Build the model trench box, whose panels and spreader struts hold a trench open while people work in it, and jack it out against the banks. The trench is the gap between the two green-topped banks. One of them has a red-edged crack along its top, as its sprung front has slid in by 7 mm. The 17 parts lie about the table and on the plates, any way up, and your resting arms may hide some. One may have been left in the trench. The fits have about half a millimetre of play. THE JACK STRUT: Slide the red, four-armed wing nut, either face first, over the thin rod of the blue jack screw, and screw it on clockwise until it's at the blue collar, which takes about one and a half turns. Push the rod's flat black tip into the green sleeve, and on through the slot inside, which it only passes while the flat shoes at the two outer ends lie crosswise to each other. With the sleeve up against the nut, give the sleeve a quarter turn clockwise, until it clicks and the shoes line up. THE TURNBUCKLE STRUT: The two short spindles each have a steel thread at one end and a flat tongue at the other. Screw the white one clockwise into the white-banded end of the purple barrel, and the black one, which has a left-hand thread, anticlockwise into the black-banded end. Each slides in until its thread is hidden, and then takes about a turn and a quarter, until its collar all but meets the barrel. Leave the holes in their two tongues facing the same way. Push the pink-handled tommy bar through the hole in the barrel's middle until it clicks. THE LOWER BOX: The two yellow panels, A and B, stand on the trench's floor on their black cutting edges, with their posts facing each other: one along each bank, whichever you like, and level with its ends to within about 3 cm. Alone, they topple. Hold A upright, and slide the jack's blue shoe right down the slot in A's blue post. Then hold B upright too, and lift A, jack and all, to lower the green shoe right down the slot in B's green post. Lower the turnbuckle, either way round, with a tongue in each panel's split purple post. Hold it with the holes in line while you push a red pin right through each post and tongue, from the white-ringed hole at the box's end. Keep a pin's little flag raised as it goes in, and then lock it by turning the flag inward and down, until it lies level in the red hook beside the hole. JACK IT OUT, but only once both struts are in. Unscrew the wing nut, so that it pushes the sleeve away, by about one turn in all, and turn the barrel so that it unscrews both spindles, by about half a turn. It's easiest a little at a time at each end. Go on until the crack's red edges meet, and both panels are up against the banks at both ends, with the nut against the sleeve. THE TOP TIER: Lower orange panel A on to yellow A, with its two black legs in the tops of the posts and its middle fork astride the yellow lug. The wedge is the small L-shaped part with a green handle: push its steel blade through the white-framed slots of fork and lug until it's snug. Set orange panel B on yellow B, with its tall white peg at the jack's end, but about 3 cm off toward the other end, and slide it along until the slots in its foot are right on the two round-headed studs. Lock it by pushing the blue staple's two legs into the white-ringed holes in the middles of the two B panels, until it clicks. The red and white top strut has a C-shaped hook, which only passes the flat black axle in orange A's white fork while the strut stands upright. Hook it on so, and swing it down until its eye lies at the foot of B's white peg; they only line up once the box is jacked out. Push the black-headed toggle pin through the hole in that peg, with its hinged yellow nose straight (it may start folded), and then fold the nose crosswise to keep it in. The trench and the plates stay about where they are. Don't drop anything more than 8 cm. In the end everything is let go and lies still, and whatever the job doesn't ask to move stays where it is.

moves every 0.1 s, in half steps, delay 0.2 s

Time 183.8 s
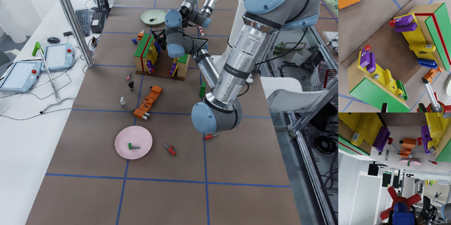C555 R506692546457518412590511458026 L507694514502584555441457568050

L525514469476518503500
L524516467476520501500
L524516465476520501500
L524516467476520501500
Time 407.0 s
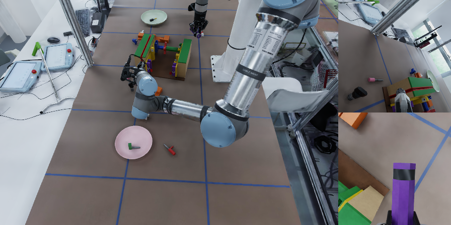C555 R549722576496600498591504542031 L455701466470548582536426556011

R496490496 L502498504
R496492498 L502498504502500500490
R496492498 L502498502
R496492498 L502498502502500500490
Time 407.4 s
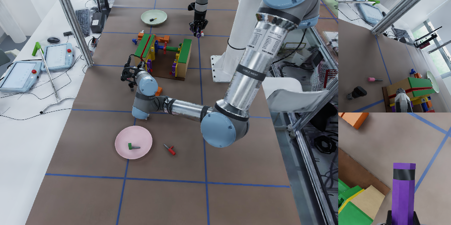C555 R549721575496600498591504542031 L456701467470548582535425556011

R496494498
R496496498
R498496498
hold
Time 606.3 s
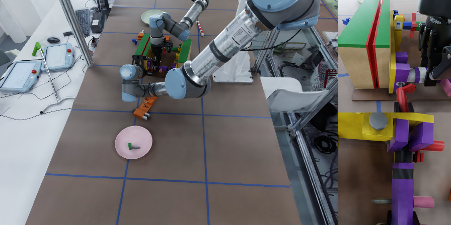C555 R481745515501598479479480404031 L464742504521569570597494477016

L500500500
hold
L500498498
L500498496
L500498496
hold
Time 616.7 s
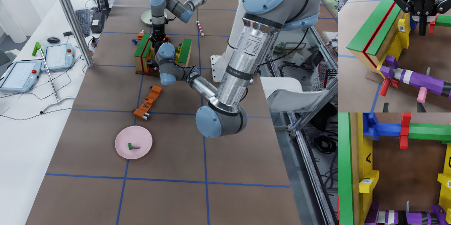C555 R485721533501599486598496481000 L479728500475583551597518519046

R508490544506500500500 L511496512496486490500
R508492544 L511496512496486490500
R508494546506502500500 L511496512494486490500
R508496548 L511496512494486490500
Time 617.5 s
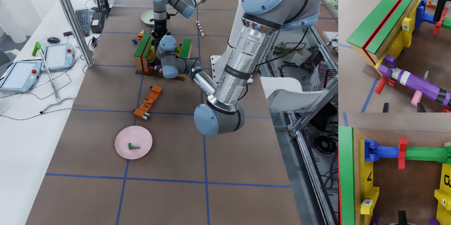C555 R488719544501600490598497480000 L481727502476587543595511530046

R508504544 L511496512494486490500
R508506546506500500500 L511496512494486490500
R508508548506500500500 L511496514494484490500
R510510550506500500500 L511496514494484490500
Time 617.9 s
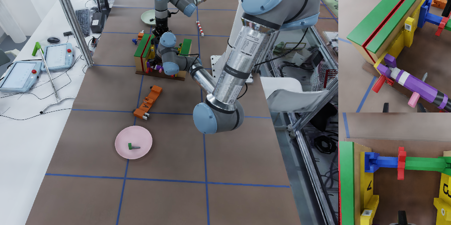C555 R489719549500600492598498480000 L482726503477589540593508536046

R510510550506500500500 L511496514494484490500
R508510542506500500500 L511496512494486492500
R508514540506500502500 L513496513494484490500
R506518538508500502500 L513496513492482490500
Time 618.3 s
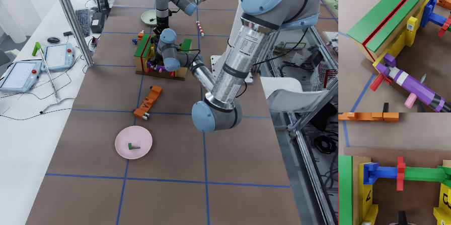C555 R490720554501600495598498480000 L483726504479591536591505541046

R506524538508500502500 L515496515491478488500
R510528538508500500500 L515496517489476488500
R507524530506500500500 L513496515492480490500
R505516522 L517496519489472488500
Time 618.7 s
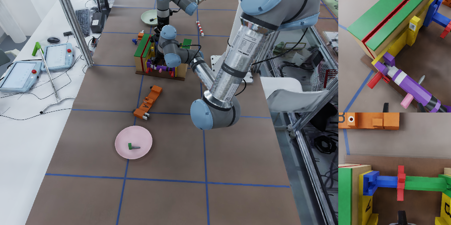C555 R491722559500600498598500480000 L485726505480593531588503548046

R503510514 L521496523485466485500
R502504508 L519498521487470487500
R500502504 L519498523485466487500
L521498523485464487500
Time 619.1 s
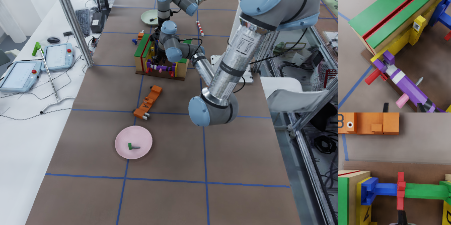C555 R492725562500600500598500480000 L486725507481595526583501556046

L519498521485466489500
L519500521485464489500
L519502519483464489500
L517504519483464489500
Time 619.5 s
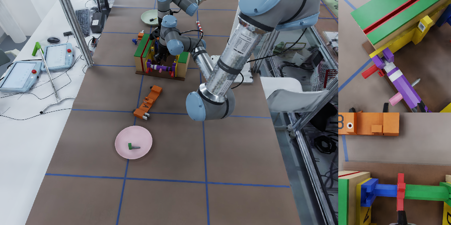C555 R492725562500600500598500480000 L489725510484597516573501568046

L517504517483464489500
L517504515484466491500
L515504515484466493500
L513504513486470493500
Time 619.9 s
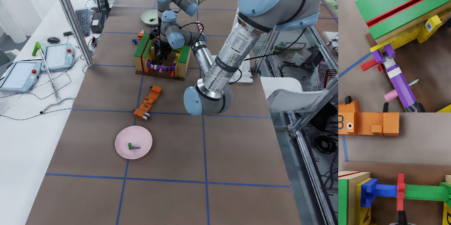C555 R492725562500600500598500480000 L491725512487599508562502578046

L513506511486472495500
L511506512488474495500
L510506510488476497500
L510506510488476497500
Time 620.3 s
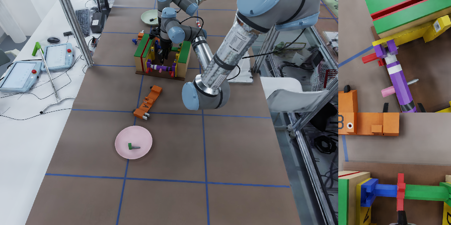C555 R492725562500600500598500480000 L492725514489599500551506586046

L508504508488478497500
L506504506492484498500
L506504506492484498500
L506504506492486498500
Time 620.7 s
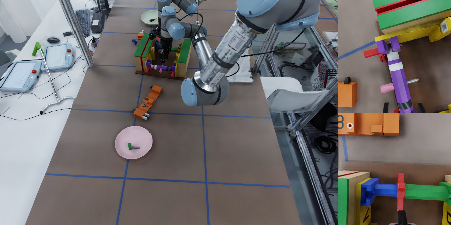C555 R492725562500600500598500480000 L493726514491599495544509590046

L506506506492484498500
L506506506492484498500
L506506506492482498500
L506506504490482498500
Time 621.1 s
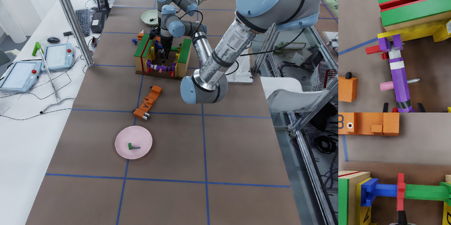C555 R492725562500600500598500480000 L494727515492599490537512592046

L506504504492484498500
L504506504492484498500
L504506504492484498500
L504506504490484498500
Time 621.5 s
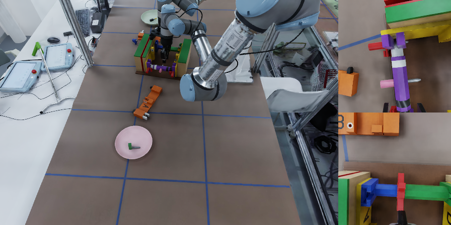C555 R492725562500600500598500480000 L494727515493599486530515594046

L506506504490482498500
L504506504492486500500
L504504502494490500500
L502502502496494500500
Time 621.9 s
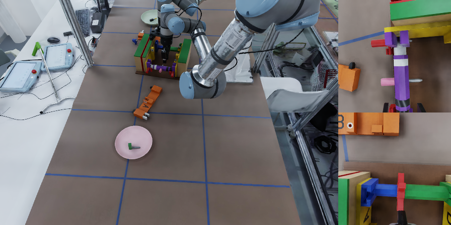C555 R492725562500600500598500480000 L495728516495598482524518595046

hold
hold
hold
hold
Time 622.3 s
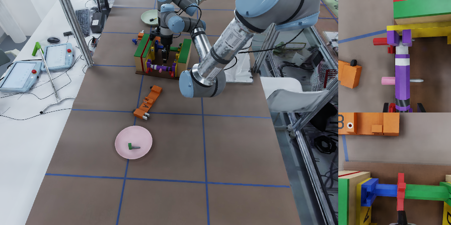C555 R492725562500600500598500480000 L495728516495598480521520596046

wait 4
L500512498
L500524496
L500534494
L500542492
L500544490
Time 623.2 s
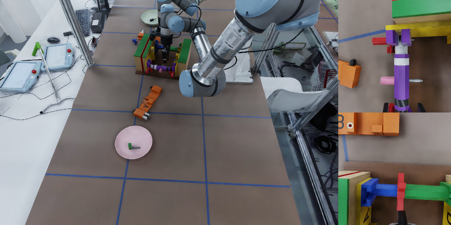C555 R492725562500600500598500480000 L495729516496598480521521596046

L500538492
L500536492
L500532492
L500530492
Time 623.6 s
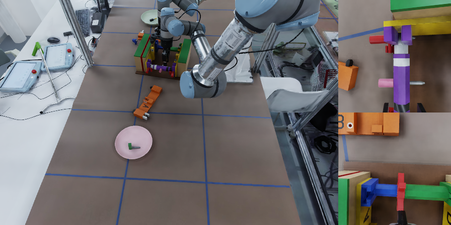C555 R492725562500600500598500480000 L495733515496598480521520596046

L500528494
L500528494
L498526494
L498524494
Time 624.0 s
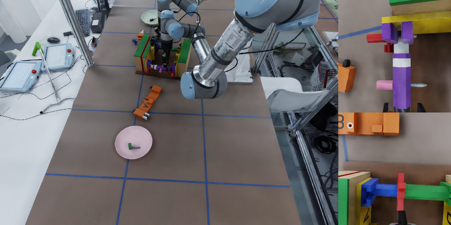C555 R492725562500600500598500480000 L495737515496598480521520596046

L498522494
L500516494
L500516494
L500514494
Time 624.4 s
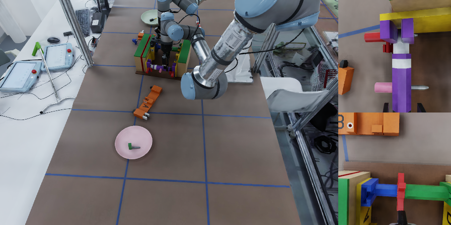C555 R492725562500600500598500480000 L495740515496598480521520596046

L500514496
L500514496
L500512496502500500500
L500512496
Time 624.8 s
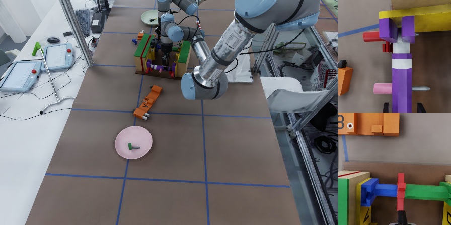C555 R492725562500600500598500480000 L495741514496598480521520596046

L500512496
L500512496
L500510496
L500508496
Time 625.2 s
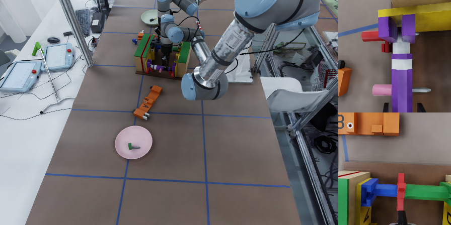C555 R492725562500600500598500480000 L495742514495598481521520596046

L500508496
L502510496
L502510496
L502508496
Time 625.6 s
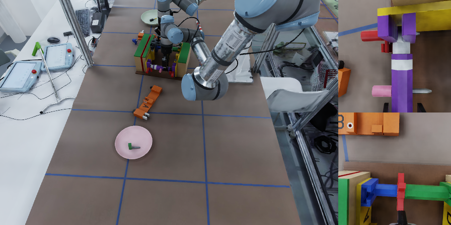C555 R492725562500600500598500480000 L495743514495598481521520596046

L500508498
L500506498
L500506498500500500460
L500504498500500500460
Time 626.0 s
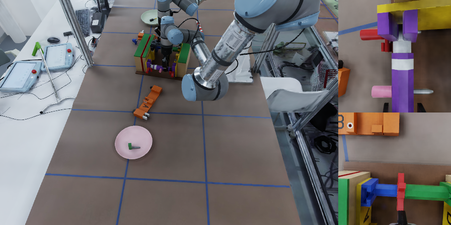C555 R492725562500600500598500480000 L495744514496598481521520596046

L500502498500500500460
hold
L500500500500500500462
L500500500500500500469
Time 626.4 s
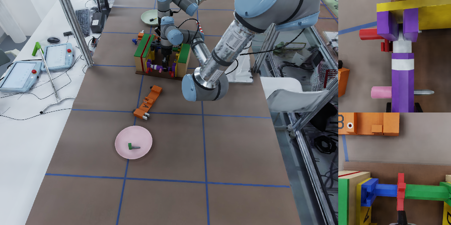C555 R492725562500600500598500480000 L495745514496598481521520596035

L500500500500500500469
L500500500500500500469
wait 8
R502500502 L500500502
R502500504
R502500506 L500500504
R502500508 L500500506
R502500508 L502500506
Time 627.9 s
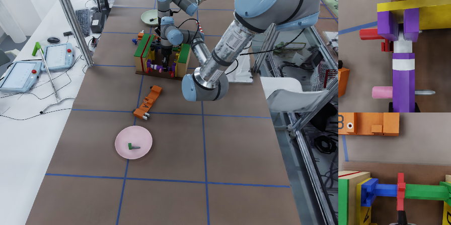C555 R492725562500600500598500480001 L495745513496598481521520596031

R502500508 L502500508
R500500508 L502500508
R500500508 L502500510
R500500508 L502500510
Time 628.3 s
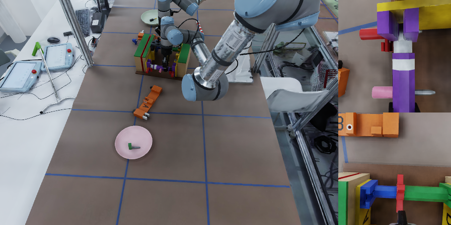C555 R493725563500600500598500480000 L495745514496598481521520596031

R500498506 L505500512
R500498504 L505500512
L505500512
L504500510
